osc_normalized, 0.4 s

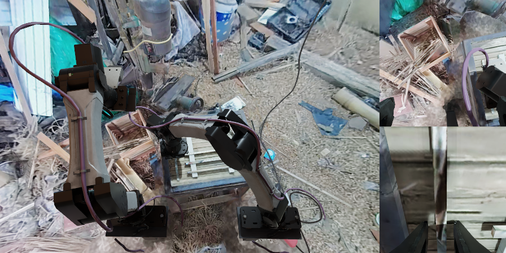R 237 111 15, 0 1 -100, 17 -98 -1, 22. L 279 270 315, 46 -1 -89, -1 -100 0, 90. Camera -152 38 869, 53 1 -85, 1 -100 -1

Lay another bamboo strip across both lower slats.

[0.007, 0.007, 0.036, 0.000, 0.000, 0.000, 1.00, 0.000, 0.000, 0.000, 0.000, 0.000, 0.000, -1.00]
